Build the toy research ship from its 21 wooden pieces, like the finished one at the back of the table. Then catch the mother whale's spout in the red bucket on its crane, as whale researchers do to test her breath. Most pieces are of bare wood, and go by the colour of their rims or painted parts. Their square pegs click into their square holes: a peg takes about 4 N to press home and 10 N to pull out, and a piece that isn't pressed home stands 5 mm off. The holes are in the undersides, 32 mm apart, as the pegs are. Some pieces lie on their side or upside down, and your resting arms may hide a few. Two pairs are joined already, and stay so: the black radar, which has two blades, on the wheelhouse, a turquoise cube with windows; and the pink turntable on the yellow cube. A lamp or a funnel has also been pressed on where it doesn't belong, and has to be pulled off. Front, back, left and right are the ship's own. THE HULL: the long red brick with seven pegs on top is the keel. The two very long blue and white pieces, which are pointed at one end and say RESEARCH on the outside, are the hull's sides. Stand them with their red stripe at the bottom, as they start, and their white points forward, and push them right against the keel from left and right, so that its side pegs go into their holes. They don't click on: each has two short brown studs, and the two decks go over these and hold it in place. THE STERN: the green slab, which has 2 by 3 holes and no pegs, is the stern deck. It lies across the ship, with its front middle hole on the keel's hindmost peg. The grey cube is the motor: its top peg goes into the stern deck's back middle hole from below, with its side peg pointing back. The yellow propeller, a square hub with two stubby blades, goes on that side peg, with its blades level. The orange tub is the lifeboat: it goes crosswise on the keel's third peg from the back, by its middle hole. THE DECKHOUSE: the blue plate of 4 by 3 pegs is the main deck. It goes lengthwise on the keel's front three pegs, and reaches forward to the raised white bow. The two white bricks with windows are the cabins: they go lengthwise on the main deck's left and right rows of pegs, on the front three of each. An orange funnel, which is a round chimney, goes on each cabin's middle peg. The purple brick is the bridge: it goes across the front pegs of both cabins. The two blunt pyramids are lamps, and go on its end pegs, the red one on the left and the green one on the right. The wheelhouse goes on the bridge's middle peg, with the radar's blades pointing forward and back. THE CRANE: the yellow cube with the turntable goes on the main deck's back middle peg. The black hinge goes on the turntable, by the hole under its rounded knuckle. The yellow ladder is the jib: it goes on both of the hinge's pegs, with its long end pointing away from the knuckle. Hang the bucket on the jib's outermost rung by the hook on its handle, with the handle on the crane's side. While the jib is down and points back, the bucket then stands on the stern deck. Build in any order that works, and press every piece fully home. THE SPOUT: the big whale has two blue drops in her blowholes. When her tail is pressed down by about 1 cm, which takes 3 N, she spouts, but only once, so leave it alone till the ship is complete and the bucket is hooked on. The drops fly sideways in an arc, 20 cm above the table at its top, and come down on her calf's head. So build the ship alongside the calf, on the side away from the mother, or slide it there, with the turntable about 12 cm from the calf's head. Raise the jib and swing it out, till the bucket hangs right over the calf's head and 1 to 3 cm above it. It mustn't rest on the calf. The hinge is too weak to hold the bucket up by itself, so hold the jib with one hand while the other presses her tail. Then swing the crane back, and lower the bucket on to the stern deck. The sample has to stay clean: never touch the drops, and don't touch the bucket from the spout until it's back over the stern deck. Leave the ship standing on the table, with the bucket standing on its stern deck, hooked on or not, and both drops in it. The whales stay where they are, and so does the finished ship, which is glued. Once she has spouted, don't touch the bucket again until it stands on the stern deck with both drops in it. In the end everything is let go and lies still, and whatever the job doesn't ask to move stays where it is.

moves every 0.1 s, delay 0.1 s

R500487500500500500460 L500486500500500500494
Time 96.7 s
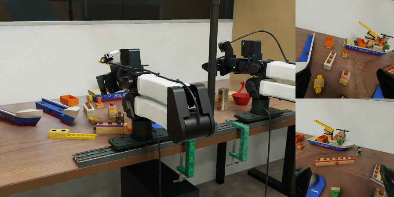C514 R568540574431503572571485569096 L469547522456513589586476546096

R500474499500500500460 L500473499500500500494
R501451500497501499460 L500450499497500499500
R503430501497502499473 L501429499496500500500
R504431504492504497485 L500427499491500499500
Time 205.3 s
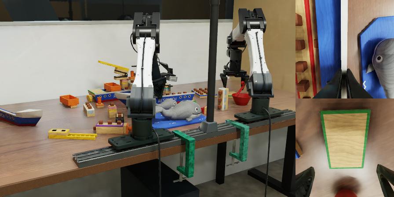C514 R613581629500600501600500503087 L516580586522597509537501407007

L501504497
L501504497
L501504497
L501504497
L501503497
L501503497
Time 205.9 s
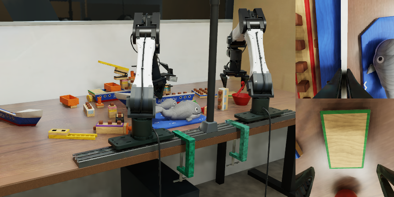C514 R613581629500600501600500503087 L516580586522597510537501407007

L500502498
L500501498
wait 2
L499501499
L499502499
L499502499
L499502500
L498502501
L498502502
L497502504
L497502505
L497502505
L497502505
L497502505
L497502505
L497502505
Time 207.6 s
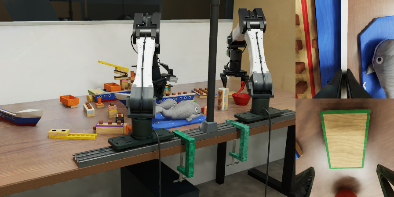C514 R613581629500600501600500503087 L517581586522597509537500407007

L498502504
L499502503
L499502502
L499502501
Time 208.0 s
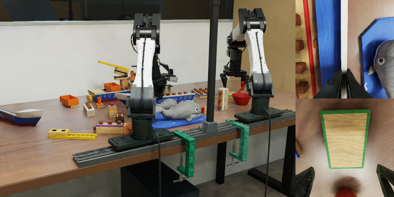C514 R613581629500600501600500503087 L517581587522597509537500407007

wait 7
L499501500
L499501500
L498501502
L498501503
L498500503
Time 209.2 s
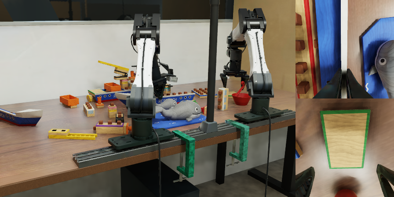C514 R613581629500600501600500503087 L517581588522597509536501407007

L498500502
L497500503
L497500503
L497500501
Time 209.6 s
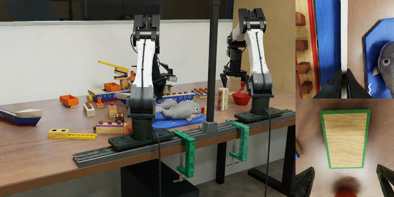C514 R613581629500600501600500503088 L516581589522597509536501407007

L498500500
L498500500
L498500500
L498500499
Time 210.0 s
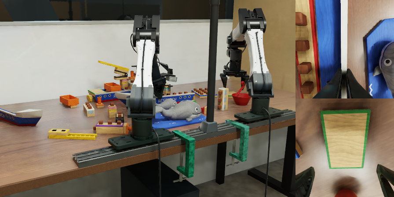C514 R613581629500600501600500503088 L516581589523597509535501406007

L498500499
L498500499
L498500499
L498500499
L497500500498498500493
L497500501
L497500502
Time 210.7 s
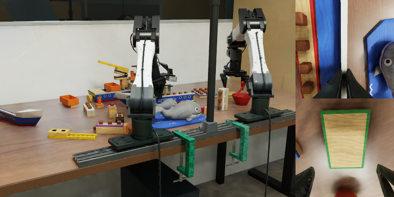C514 R613581629500600501600500503088 L516581589523597509536500407007

L497500502
L497500502
L497500502
L498501501
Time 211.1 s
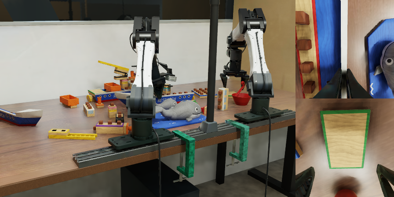C514 R613581629500600501600500503088 L516580590523597508536499407007

L498501501
L498501501
L498500501
L498501501
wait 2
L498501500500499500523
L498500500500499500523
L499500500501500500517
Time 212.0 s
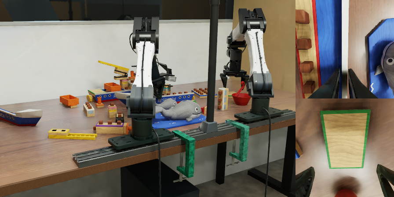C514 R613581629500600501600500503088 L515581590523597508537499407021

L502499500
L505499497
L505499496
L505499496
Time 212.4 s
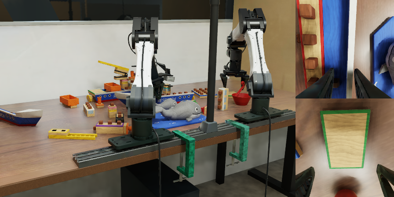C514 R613581629500600501600500503088 L514581591522597509538500407030

L505499496
L503496496
L501492496501500500500
L500487495
L498482495
L494477497
L490473500
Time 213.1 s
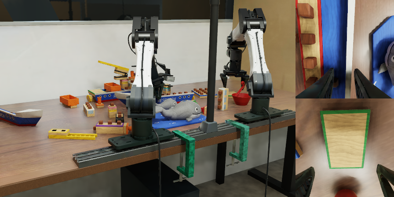C514 R613581629500600501600500503088 L514581590522597509538499407030

L478472509504500500500
L469472517506500500500
L466476521507500500500
L472488518505501500500
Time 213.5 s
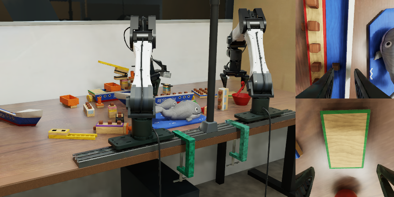C514 R613581629500600501600500503088 L506574592522597510540500408030

L480498512502503500500
L486500510501503500500
L487498510502502500500
L488495510504502500500
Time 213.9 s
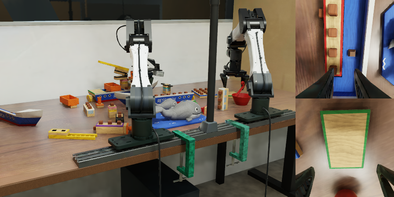C514 R613581629500600501600500503088 L501576594522597508539499408030

L490494509504502499500
L491496508503501499500
L492498509
L493500508
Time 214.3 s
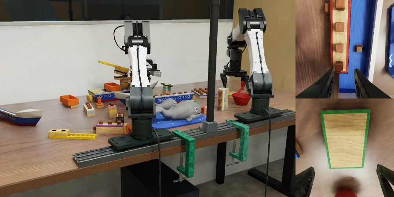C514 R613581629500600501600500503088 L499576595522597510539501408030

L494499507
L496496506
L498494506
L498493505
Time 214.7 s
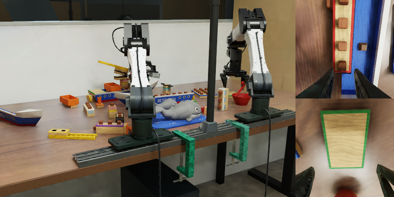C514 R613581629500600501600500503088 L497577596522597509539500408030

L498494505
L499494505
L499495504
L500497502
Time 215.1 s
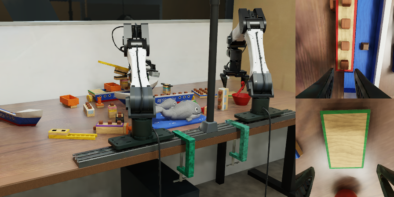C514 R613581629500600501600500503088 L497576597522597511538502408030

hold
hold
hold
hold
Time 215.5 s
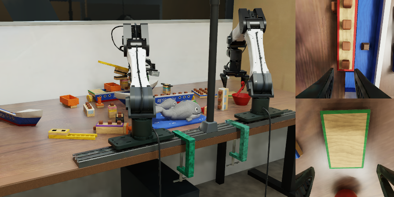C514 R613581629500600501600500503088 L497576597523597511538502407030

hold
L501504499500501501500
L502507498
L503509496498502501500
L504510495
L504511497
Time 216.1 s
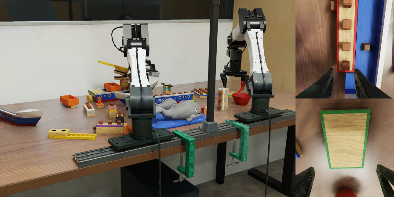C514 R613581629500600501600500503088 L497577597523597511537502407030

L504512497
L505513497
L505514496
L505512495498501501475
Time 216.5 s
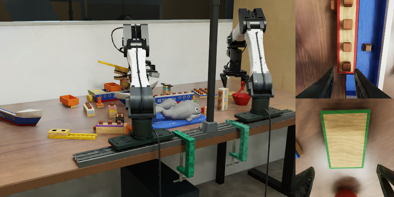C514 R613581629500600501600500503088 L497578597523597511537502407030

L504511495498501501475
L504508495498500501491
L505507495
L505507494
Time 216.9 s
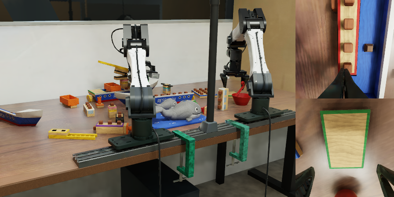C514 R613581629500600501600500503088 L497578598523597512537502407001

L504506493497501501500
L504506493497501501500
L504506493
L504506493
L503506493
L503506493
L503506493
L503506493
L503506493
L503506493
L503506493
L501500496498500501500
L500495499500500501500
L500494500502501496533
L499494498504501491533
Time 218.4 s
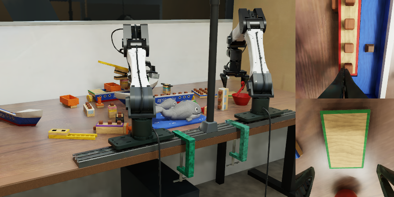C514 R613581629500600501600500503088 L497579598523597512537503407010

L502495495504501486516
L499488496506500484500
L498484497507500485500
L499483497508501486500
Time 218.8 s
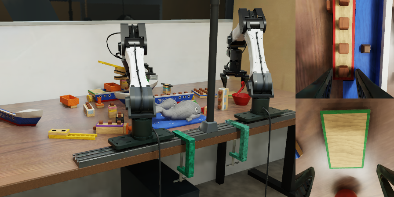C514 R613581629500600501600500503088 L497581596536593513537499407034

L499484497506501491500
L500484498504501495500
L500484500504501498500
L500484500504500499500
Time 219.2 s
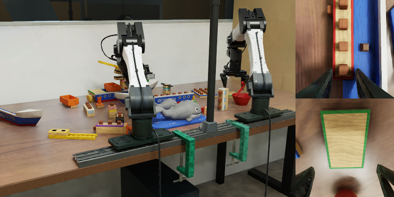C514 R613581629500600501600500503088 L497581595544588516537498407034

L500484500503500499500
L500484500503500499500
L500484502503500499500
L500485503504500499500
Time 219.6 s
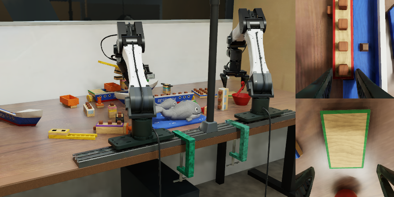C514 R613581629500600501600500503088 L497581595544588516537498407034

L499487503503500500500
L499493501
hold
L498502501
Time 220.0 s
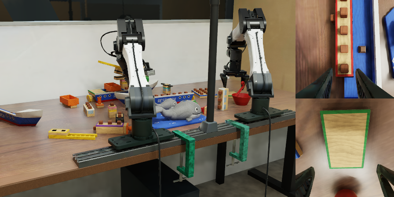C514 R613581629500600501600500503088 L497577596545587519536501407034

L498502501
L499502501
L499502501
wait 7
L500502500
L500503500
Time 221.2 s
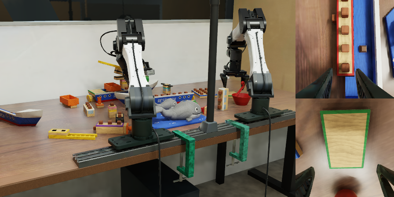C514 R613581629500600501600500503088 L497576596545587519537502407034

L500503500
L500503500
L500503499
L501503499
L501503499
L502505497498500499500
L504507495498499498500
L504509495
L505512494497499498500
L505510496
L505510497
L505512497
